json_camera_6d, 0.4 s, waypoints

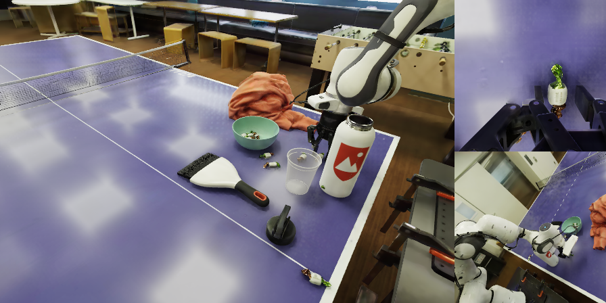R 324 13 839, -10 87 49, 74 39 -54, 40. Camera 506, 2 -81 -58
{"arm": {"position": [0.324, 0.013, 0.839], "rotation": [0.661, -0.315, 0.681, 0.744, 0.390, -0.542], "gripper": 0.040}}

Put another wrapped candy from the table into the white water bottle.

{"arm": {"position": [0.323, 0.012, 0.840], "rotation": [0.661, -0.317, 0.680, 0.744, 0.392, -0.541], "gripper": 0.041}}
